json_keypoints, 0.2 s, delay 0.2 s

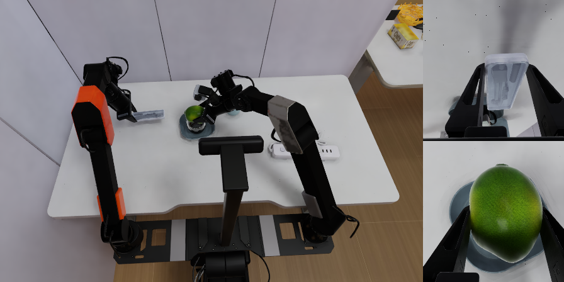R 391 69 91, 22 73 -64, 96 -28 0, 60. L 417 313 62, 11 -23 -97, 99 13 8, 41. Camera -174 31 833, 51 -1 -86, -4 -100 -1
{"right": {"points": [364.9, -18.8, 168.2, 352.5, 80.7, 90.9, 429.6, 58.0, 91.2]}, "left": {"points": [403.3, 341.0, 178.2, 446.7, 316.7, 64.8, 386.4, 309.0, 59.8]}}

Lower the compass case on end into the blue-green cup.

{"right": {"points": [360.5, -17.7, 161.3, 332.1, 86.3, 83.8, 441.0, 54.4, 84.3]}, "left": {"points": [379.4, 313.2, 213.6, 427.0, 290.9, 103.3, 382.0, 292.0, 93.3]}}
